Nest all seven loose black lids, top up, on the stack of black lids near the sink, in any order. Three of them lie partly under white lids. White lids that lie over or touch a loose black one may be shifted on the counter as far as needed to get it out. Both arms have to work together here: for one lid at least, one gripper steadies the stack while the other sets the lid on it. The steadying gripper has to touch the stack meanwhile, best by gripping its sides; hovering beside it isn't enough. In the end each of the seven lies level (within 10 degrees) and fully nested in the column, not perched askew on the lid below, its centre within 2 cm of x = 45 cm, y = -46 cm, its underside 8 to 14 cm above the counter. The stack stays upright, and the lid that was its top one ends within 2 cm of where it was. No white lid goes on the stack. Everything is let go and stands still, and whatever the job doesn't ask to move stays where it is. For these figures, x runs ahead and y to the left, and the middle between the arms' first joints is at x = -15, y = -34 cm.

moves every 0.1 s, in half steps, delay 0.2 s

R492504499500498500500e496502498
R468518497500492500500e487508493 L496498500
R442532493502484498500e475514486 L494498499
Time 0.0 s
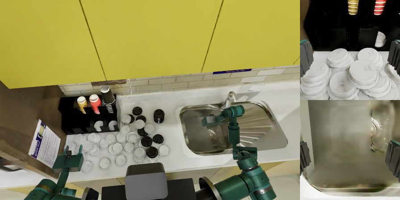C555 R595790392496597524600502507080e619768332 L369784355494535593600500506080e378765214

R413542486502476498500e464520479 L496500500
R388548478504468500500e456524474
R364550470508462503500e451526468
R345548458510458503500e445526463
R330540445512456505500e441522461
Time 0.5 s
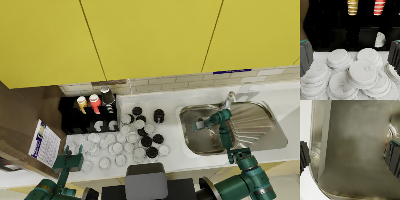C555 R574800389492596527596501527080e612772328 L369784355494535593600500506080e378765214

R321528432513454509500e439520458
R320512422515452511500e443516459
R325498414517454516500e445514461
R341486412517458518500e453510464
R359478413515464515500e457506468
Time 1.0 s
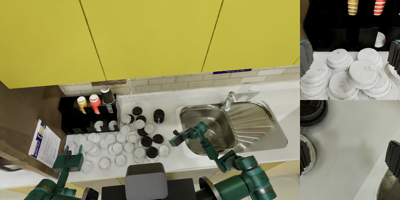C555 R530807374474591532577500563080e598777318 L369784355494535593600500506080e378765214

R382472421513470513500e462504475
R413474438509478513500e474502482
R449484461505486508500e485502487
R479494482502494502500e493500493
R493498493
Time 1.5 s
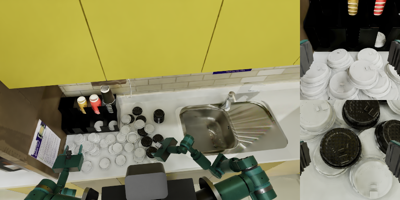C555 R500802355454583532557500582080e589778311 L369784355494535593600500506080e378765214

R494496495
R494498497
R494498495
R494498495
hold
hold
